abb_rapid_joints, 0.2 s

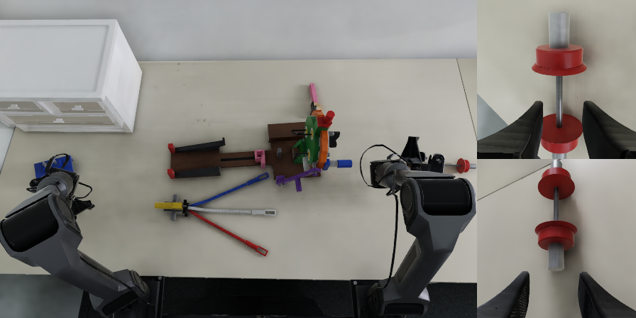R joints 1 114 -43 86 -45 9, 347 -453 49, 33 -72 -62, -86 4 -51, 36. L joints 32 105 -45 46 44 -33, 174 539 47, -26 45 -85, 41 -75 -52, 28. Camera -11 4 989, 37 5 -93, 2 -100 -4
T_ROB_R: MoveAbsJ [0.8,114.2,-43.1,86.3,-45.0,8.8], vmax, fine, tool0;
T_ROB_R: g_MoveTo 35.7;
T_ROB_L: MoveAbsJ [31.9,105.0,-45.1,46.5,44.1,-32.7], vmax, fine, tool0;
T_ROB_L: g_MoveTo 28.5;

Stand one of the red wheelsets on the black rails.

T_ROB_R: g_MoveTo 36.6;
T_ROB_L: MoveAbsJ [32.7,106.7,-44.5,49.8,42.6,-36.2], vmax, fine, tool0;
T_ROB_L: g_MoveTo 28.0;
